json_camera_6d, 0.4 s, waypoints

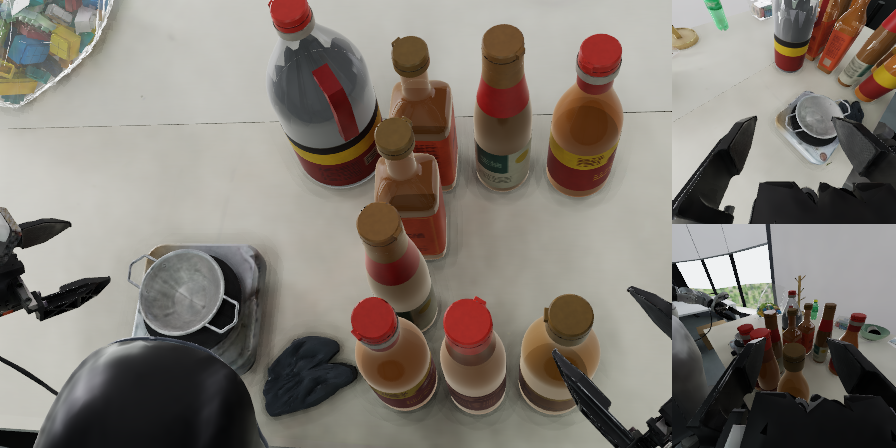R 187 76 547, -58 -67 46, 79 -61 12, 66. L -259 29 788, 75 -29 59, 62 63 -48, 81. Camera 840, -19 -39 -90
{"right": {"position": [0.187, 0.076, 0.547], "rotation": [-0.199, -0.429, -0.881, 0.786, -0.607, 0.117], "gripper": 0.066}, "left": {"position": [-0.259, 0.029, 0.788], "rotation": [0.229, -0.721, -0.654, 0.615, 0.628, -0.477], "gripper": 0.081}}

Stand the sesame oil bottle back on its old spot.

{"right": {"position": [0.188, 0.076, 0.546], "rotation": [-0.195, -0.428, -0.883, 0.793, -0.598, 0.116], "gripper": 0.066}, "left": {"position": [-0.258, 0.029, 0.788], "rotation": [0.230, -0.721, -0.654, 0.615, 0.628, -0.477], "gripper": 0.082}}
